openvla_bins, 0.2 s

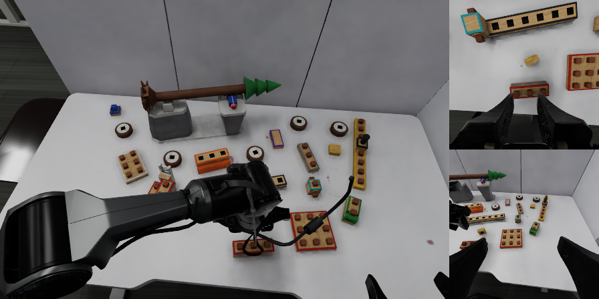R 274 201 418, -3 -50 87, 100 -1 3, 100. L 53 158 595, 4 47 88, 100 -3 -3, 34. Camera 697, 0 -57 -82

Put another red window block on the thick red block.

128 128 128 128 128 128 255 137 137 125 129 126 124 83
